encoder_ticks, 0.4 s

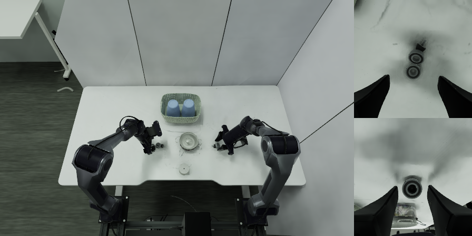R joints 3 114 -56 38 46 56, 304 -186 27, -6 45 -89, -99 -14 0, 46. L joints -22 103 -55 -12 41 60, 294 161 58, 5 -17 -98, -95 -32 0, 76. Camera -84 10 1015, 48 2 -88, 2 -100 -1
2082,3349,1409,2479,2572,2689,46,1795,3222,1419,1908,2519,2727,76

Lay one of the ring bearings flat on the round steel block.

2076,3361,1412,2498,2564,2675,46,1796,3213,1438,1928,2518,2726,76
